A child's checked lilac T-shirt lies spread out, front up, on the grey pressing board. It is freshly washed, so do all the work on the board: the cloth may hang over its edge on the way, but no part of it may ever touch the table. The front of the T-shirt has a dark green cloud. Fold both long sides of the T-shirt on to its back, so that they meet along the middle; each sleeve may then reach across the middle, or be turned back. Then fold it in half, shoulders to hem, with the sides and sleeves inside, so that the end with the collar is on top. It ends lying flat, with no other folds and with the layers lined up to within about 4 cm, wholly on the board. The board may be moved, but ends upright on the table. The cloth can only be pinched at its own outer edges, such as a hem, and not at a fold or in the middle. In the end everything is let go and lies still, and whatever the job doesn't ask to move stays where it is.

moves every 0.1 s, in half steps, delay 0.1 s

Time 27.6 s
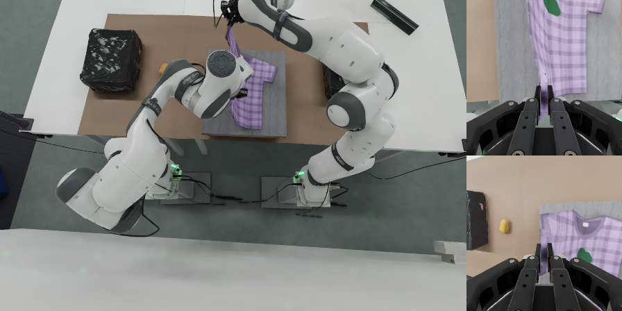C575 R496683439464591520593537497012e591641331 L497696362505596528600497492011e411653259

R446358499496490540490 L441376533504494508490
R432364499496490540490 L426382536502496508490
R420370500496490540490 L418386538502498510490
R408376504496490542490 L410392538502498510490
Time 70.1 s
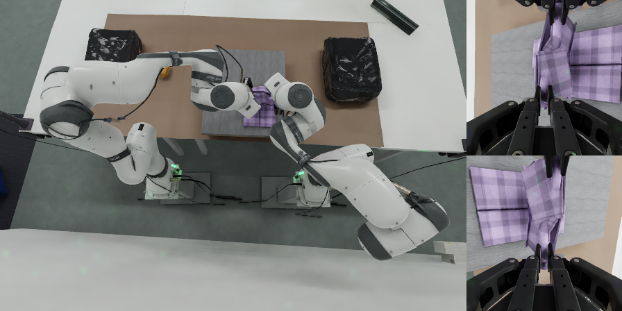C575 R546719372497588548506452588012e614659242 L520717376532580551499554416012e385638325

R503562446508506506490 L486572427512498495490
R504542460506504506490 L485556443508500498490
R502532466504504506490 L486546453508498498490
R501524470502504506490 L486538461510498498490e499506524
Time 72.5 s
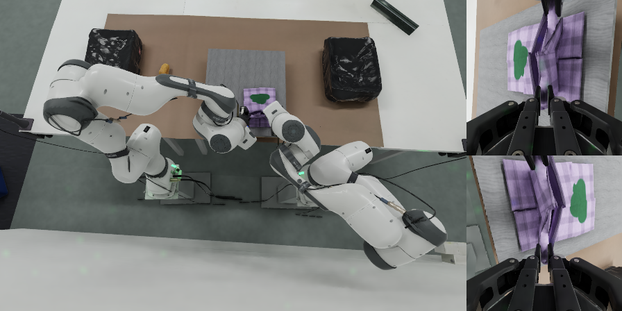C575 R546735357499586551513449585011e623674233 L517735359531573561503563423012e389638331

L502496498
L502496498
L502496500
L502496500
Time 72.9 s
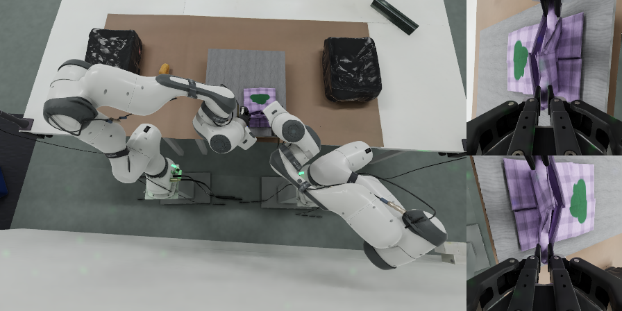C575 R546735357499586551513449585011e623674233 L517735359531573561503563423012e389638331

L500496500
L500496500
L502496500
L500496500
L500496500
R498500502498500500539 L500496500500500500539
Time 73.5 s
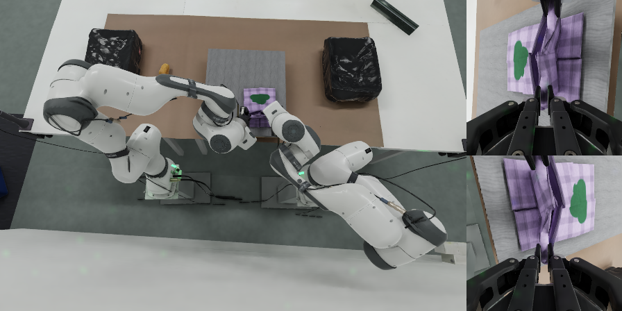C575 R546735357499586551513449585011e623674233 L517735359531573561503563423012e389638331

R498500502498500500539 L500496500500500500539
R498500502498500500539 L500496500500500500539
R498502502500500500526 L500498500500500500528
R498500502500500500514 L498500498500500502514
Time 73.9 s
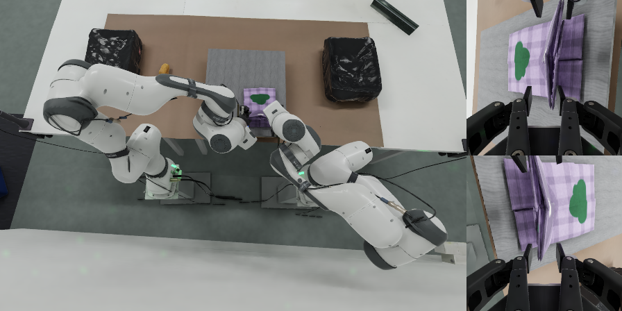C575 R546735357499586551513450586042e623673233 L518734359532573561503563423042e389638331

hold
hold
hold
hold
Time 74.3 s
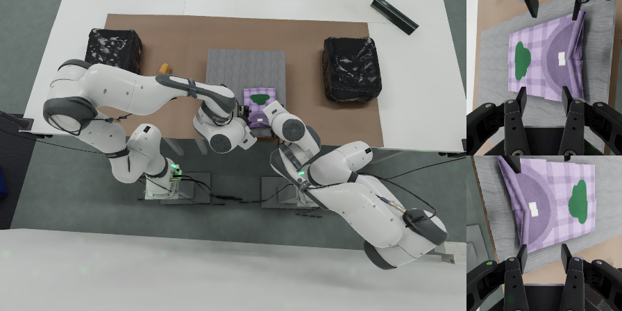C575 R546735357498586550513450586050e623673233 L518734359532573561503563423051e389638331

hold
hold
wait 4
R500482494 L496486490
R499466486 L489472482
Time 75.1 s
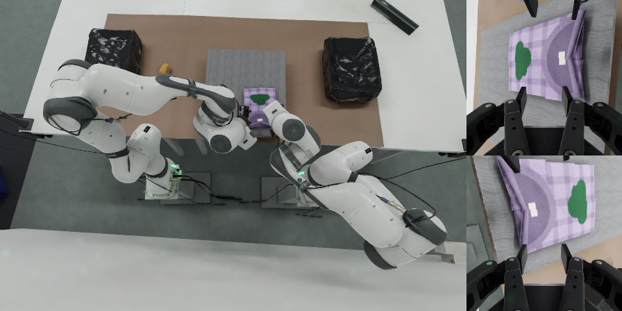C575 R546735357498586551513450586050e623673233 L518734359531573561503564423051e389638331

R505436474 L481444471
R512412465 L474422461e436530549
R536386466 L456400466e413548568
R557372471506500496500 L441388471
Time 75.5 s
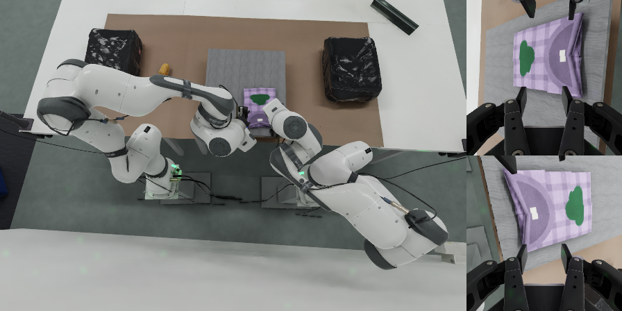C575 R544728354497587548513452587050e624674233 L515727355530572563503565424051e384640333

R571380481506500496500 L433396481494504496500
R577394486506502496500 L432406491494504496500e407572572
R570422493506502496500 L444432499496502496500e431564567
R560442495506504496500 L456456494
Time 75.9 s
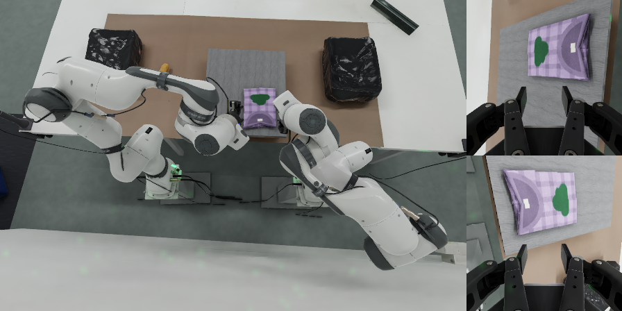C575 R550711352496587548512452587050e628679231 L507710353530572563504565424051e372647342

R546466496506504494500 L475482489496504498500
R536482494506504494500e510524492 L488500491e491520524
R528492493504502494500e512522493 L496510494
R526496493504502494500 L498512496
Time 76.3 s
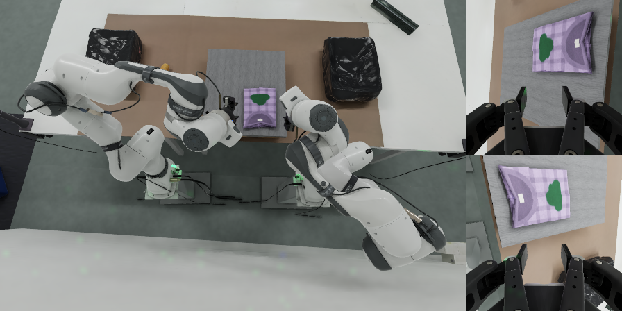C575 R554706352496587549513452587050e628681230 L502705352531572562504564423051e367653348

R524496491504502494500 L500512498
R524496491504502494500 L500510500
R520496491 L502508500
R514496491 L502504500
